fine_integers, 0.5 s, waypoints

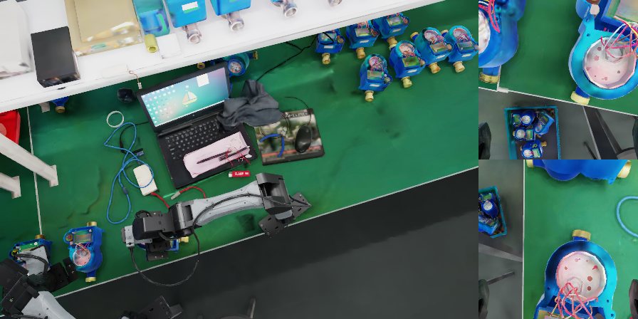R 184 122 185, 24 56 -79, 92 -39 0, 97. L 255 390 192, 28 2 -96, -14 -99 -6, 98. Camera -89 -34 1274, 27 -20 -94, -60 -80 0
18352,12249,18508,-22288,-14869,-7606,9719,25453,38976,19191,-30591,2316,-4307,9820

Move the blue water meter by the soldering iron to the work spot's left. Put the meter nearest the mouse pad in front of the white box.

12895,11167,19663,-21330,-16007,-7108,9820,22247,40745,23769,-30856,1383,-6707,9820
